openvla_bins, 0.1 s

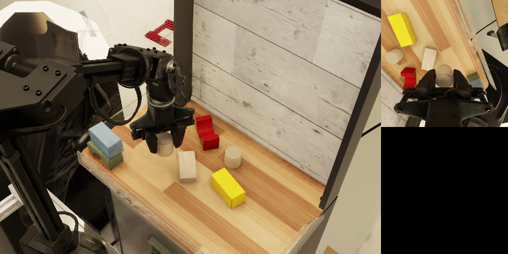R -42 23 763, 1 67 75, -95 25 -21, 28. Camera 677, 0 -67 -74

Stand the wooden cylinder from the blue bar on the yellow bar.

138 133 126 128 128 128 0
